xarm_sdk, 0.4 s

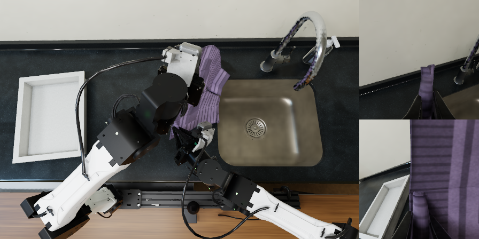R 220 5 266, 76 61 -22, 38 -70 -61, 11. L 347 -39 445, 85 -41 -33, -43 -90 -1, 11. Camera 93 -20 915, 24 3 -97, 1 -100 -3
right.set_servo_cartesian([220.4, 5.5, 265.7, -109.6, -49.9, -36.1])
right.set_gripper_position(98)
left.set_servo_cartesian([346.7, -38.9, 445.2, -178.8, -70.6, -26.8])
left.set_gripper_position(97)

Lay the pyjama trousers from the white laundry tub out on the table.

right.set_servo_cartesian([222.6, 38.8, 267.6, -107.1, -41.3, -34.0])
right.set_gripper_position(0)
left.set_servo_cartesian([386.6, -8.6, 410.2, -178.5, -68.4, -21.1])
left.set_gripper_position(0)
